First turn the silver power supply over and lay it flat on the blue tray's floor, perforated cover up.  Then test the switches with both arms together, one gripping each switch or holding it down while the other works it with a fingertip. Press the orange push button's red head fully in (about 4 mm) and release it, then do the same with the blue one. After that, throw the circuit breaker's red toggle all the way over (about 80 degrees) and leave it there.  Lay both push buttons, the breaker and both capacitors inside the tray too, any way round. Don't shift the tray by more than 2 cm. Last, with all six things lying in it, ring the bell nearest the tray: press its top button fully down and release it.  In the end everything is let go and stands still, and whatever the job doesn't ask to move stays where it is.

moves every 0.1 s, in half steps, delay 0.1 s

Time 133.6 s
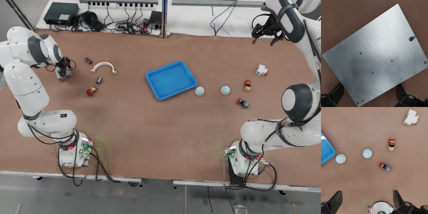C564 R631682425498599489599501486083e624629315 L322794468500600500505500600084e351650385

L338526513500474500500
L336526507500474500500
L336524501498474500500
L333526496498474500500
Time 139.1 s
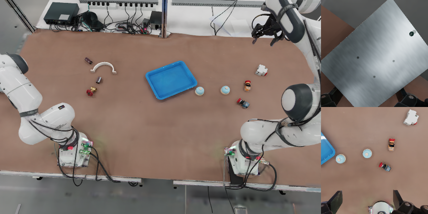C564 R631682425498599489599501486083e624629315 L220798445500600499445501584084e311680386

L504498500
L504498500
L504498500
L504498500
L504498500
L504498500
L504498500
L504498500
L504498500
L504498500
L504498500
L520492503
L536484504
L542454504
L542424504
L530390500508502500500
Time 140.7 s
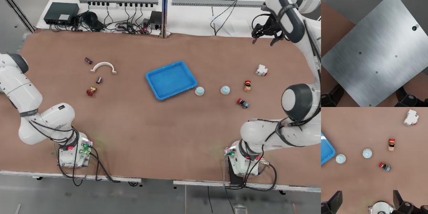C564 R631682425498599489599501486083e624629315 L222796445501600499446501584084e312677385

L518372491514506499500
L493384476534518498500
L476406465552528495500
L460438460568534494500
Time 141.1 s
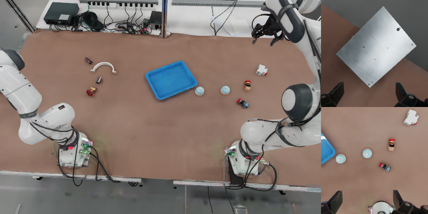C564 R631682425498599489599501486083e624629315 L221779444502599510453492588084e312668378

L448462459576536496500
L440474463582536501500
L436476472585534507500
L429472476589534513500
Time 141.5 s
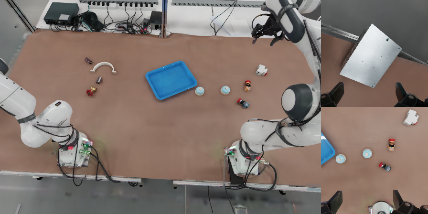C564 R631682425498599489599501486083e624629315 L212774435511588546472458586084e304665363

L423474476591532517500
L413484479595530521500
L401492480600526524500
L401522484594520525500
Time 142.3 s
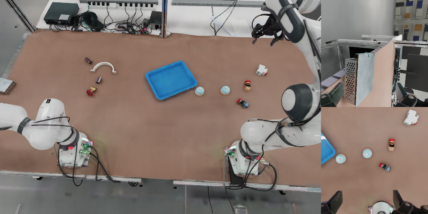C564 R631682425498599489599501486083e624629315 L198779422521535591503406535084e284694338

L477580561518494505500
L485546579512494503500
L489522589508494502500
L487508583506492502500
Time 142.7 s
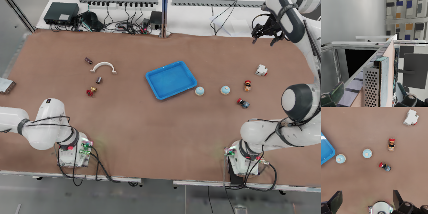C564 R631682425498599489599501486083e624629315 L198793428522527594505404527084e282711339

L484506575504490502500
L479506555502490500500
L476506539502490500500
L473504524502488500500
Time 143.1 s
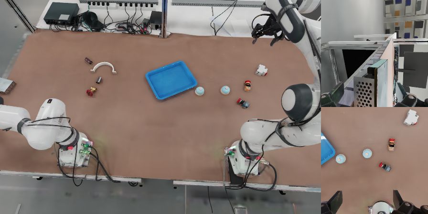C564 R631682425498599489599501486083e624629315 L201794438523527593507404526084e283714344

L471504516504488498500
L473504512504488498500
L473502512504488498500
L475502511504488498500
L475502511504488498500
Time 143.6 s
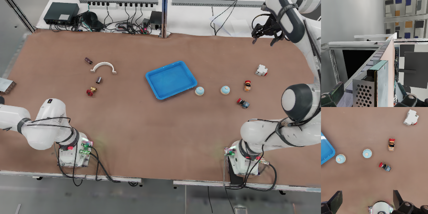C564 R631682425498599489599501486083e624629315 L200794439522527594507404526084e283714345

L479502511502490498500
L486502509502494498500
L492502504
L496500502
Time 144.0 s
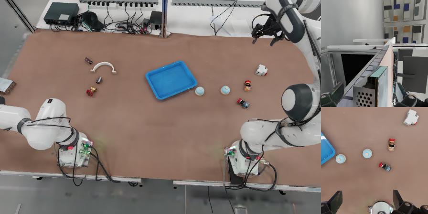C564 R631682425498599489599501486083e624629315 L198794440518526595506403525084e283716345

hold
hold
hold
hold
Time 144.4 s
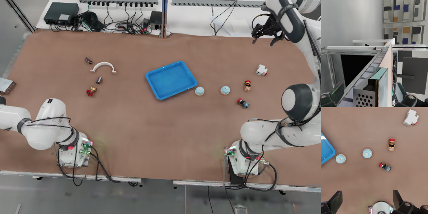C564 R631682425498599489599501486083e624629315 L197794440518525595505403525084e283716345

hold
hold
R500500500500500500479 L502500498498500500460
R500500500500500500479 L502498498498500500460
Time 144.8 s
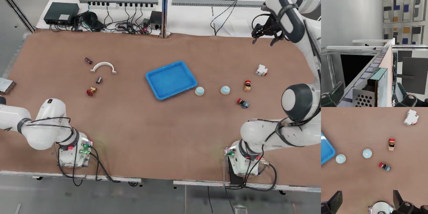C564 R631682425498599489599501486083e624629315 L197794440518525595505403525083e283716346

R500500500500500500480 L502498500498500500460
R500500500500500500495 L502496500498500500460
L504492500500500500460
L504494498498502500460
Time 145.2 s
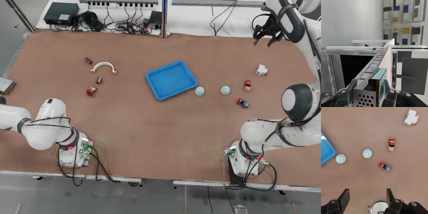C564 R631682425498599489599501486062e624629315 L197793441517525595504403525045e283716346

L506474496498502500460
L508454494498502500460
L522406495496502500460
L538362494496502500460
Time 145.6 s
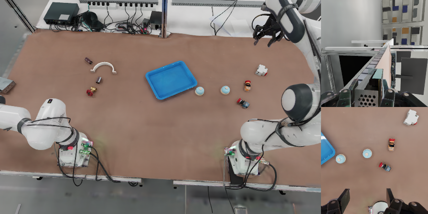C564 R631682425498599489599501486063e624629315 L196790442517525595505403524039e283711345

L568332498490506501461
L600318500488512501461
L643352508480520503461
L673392514474526503490
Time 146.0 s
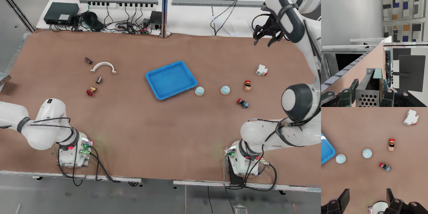C564 R631682425498599489599501486063e624629315 L201770444520528594508404527039e285694345

L702440522468532508490
L720472527463540512490
L728486527461544516490
L728486523461546520490
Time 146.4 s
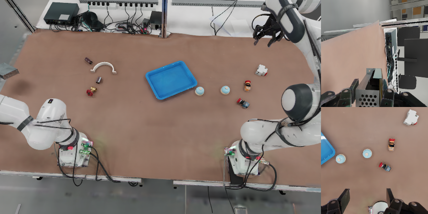C564 R631682425498599489599501486063e624629315 L225760452532540586515408537039e294671348

L723484517461546524490
L719482509461548526490
L717480506464548530490
L714480502466546530490
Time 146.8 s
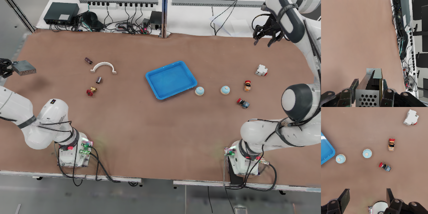C564 R631682425498599489599501486063e624629315 L259758461547558566536419546039e309656356

L712482500468546532490
L710484496468546534490
L706486492470546536490
L702486488472546538490
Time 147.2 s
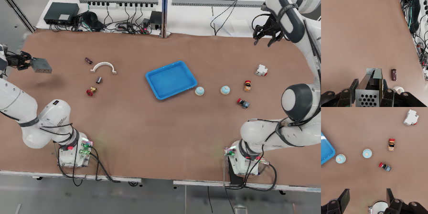C564 R631682425498599489599501486063e624629315 L290757467550573546557432545039e324645360

L700486487476546539490
L695486485478546541490
L691488481480548543490
L687488481483548545490
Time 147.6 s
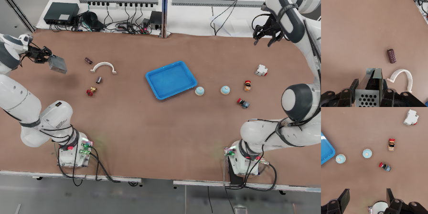C564 R631682425498599489599501486063e624629315 L318756471546583530575445537039e338640362

L683488479487548547490
L679490480489548547490
L677490480493548546490
L673492480495548546490
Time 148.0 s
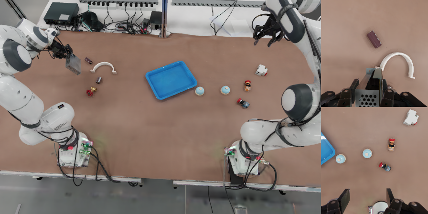C564 R631682425498599489599501486063e624629315 L349755473535593515591463520039e350636362

L669492480499548548490
L667492482501548548490
L665494484505548548490
L665492486509550546490
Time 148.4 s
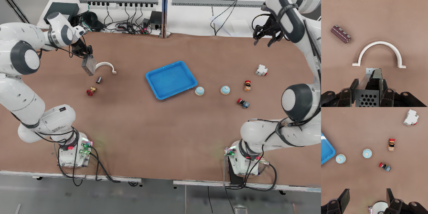C564 R631682425498599489599501486063e624629315 L379755472517598507599483498039e359635362

R506520502 L666494492511550545490
R512540503502502500500 L668494498513550543490
R529588508504504500500 L673500504514550541490
R543628510504506498500 L675504506512550539490
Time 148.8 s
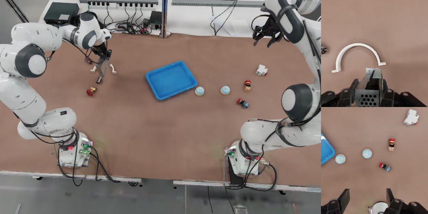C564 R631684426498599489599501486063e625629315 L408754469498599511596505474039e366636364

R555662509506506498500 L675508508514550539490
R560676505506506498500 L675508510516548539490
R564680502506504496500 L677508510520548537490
R566680502506504496500 L677508510522548537490
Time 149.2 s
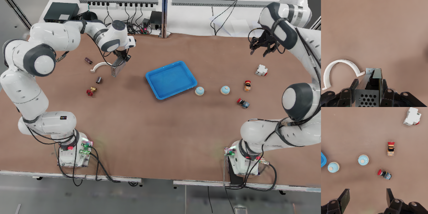C564 R637707429497600491598502482063e625629316 L437755466485596522584524452039e375640371

R566676504506504496500 L677506510526548537490
R564676506506504496500 L677506512530548536490
R567674508506504496500 L679504512532548534490
R565674510506504494500 L681504510534546532490
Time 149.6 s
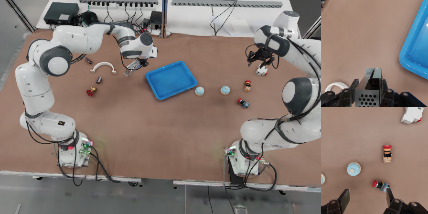C564 R646734430497600494597502477063e627629322 L466757462479590538565542437039e388649378

R567674510506502494500 L681504508536546530490
R565676512506502496500 L681504508540546528490
R561664511506502496500 L657524511535540524490
R559654511504502496500 L633542514533532522490
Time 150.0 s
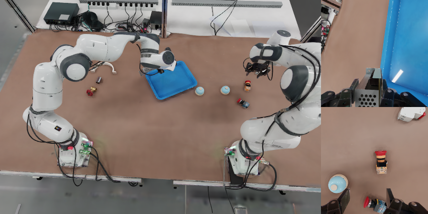C564 R654760432499600498597501474063e630631334 L494760458481581556543558431039e404659380

R547618509 L585554523525520519490
R537586508502500498500 L552560531521512515490
R525548509 L522542537515506511490
R519522509 L506520540512504507490
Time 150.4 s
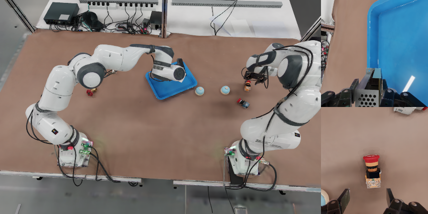C564 R660781433500600498596500472063e634636348 L509773455483574565531566432039e417671380

R515504509 L500494538512502505490
R513496509 L500478534512504505490
R510496507 L502472528512504505490
R510496505 L503472526512504505490
